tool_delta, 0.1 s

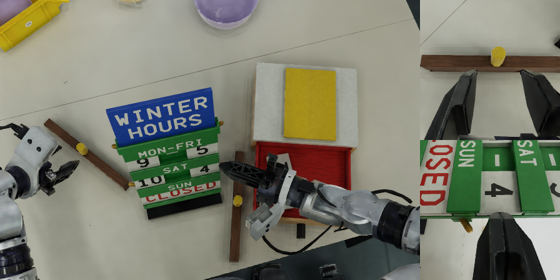R 27 796 216, -92 11 37, -4 -98 20, 0. L -257 864 253, 46 69 56, 78 -1 -63, 39. Camera 939, 0 95 31, 100 0 0

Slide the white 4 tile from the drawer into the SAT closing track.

R499501495500500501500 L500500500
